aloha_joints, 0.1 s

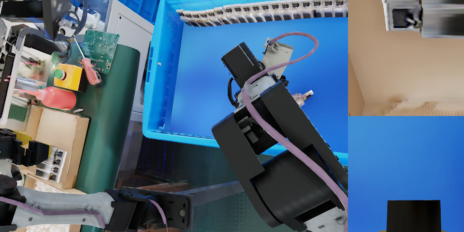R joints 34 119 53 -3 3 55, 325 -23 107, 32 15 -93, -33 -91 -26, 23. L joints 71 110 91 -72 10 -96, 141 560 286, 15 -8 -99, 22 97 -4, 94. Camera 147 -192 882, 11 48 -87, 6 -88 -47
[1.245, 1.925, 1.595, -1.264, 0.167, -1.674, 0.99, 0.589, 2.072, 0.922, -0.058, 0.053, 0.960, 0.24]

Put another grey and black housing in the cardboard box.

[1.266, 1.876, 1.546, -1.377, 0.361, -1.612, 1.00, 0.622, 2.014, 0.959, -0.088, -0.192, 1.016, 0.10]
